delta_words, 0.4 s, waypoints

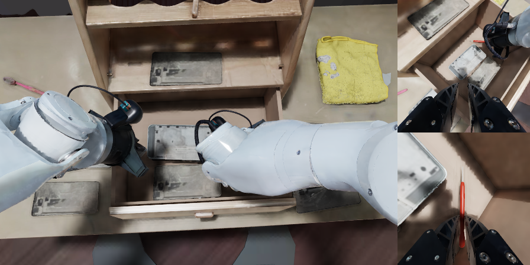R 128 794 217, 22 92 33, 69 -38 61, 9. L -109 653 173, 31 93 20, 69 -7 -72, 19. Camera 835, 1 96 30, 100 -2 0

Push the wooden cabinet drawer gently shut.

R down 8 tipaway 0 close 9 L tipaway 0 close 1
